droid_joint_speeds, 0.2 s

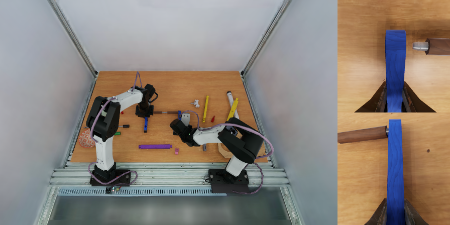R joints 53 100 39 8 30 46, 293 -65 24, 70 11 -70, -1 -99 -16, 14. L joints -25 118 84 -56 0 -25, 345 143 33, 0 0 -100, 0 -100 0, 14. Camera -107 4 858, 51 0 -86, 0 -100 0

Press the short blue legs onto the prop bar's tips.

[0.00, 0.00, 0.00, 0.00, 0.00, 0.00, 1.00, 0.00, 0.00, -0.01, 0.00, 0.00, 0.00, 1.00]
